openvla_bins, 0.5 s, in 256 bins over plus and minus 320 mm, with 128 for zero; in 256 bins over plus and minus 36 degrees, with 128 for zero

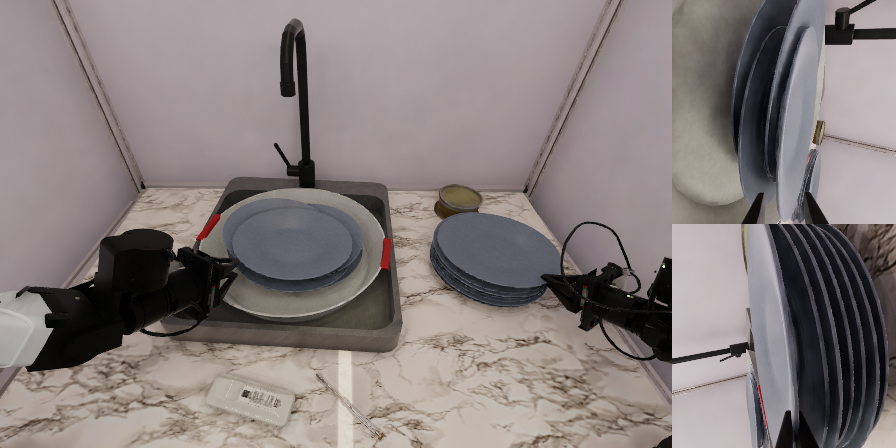R 403 105 632, -47 -27 84, 14 92 38, 3. L -182 78 580, 43 -17 88, 22 -93 -29, 23. Camera 563, 2 -77 -64

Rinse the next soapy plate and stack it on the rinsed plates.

128 128 128 125 129 127 66 131 128 130 127 127 130 65
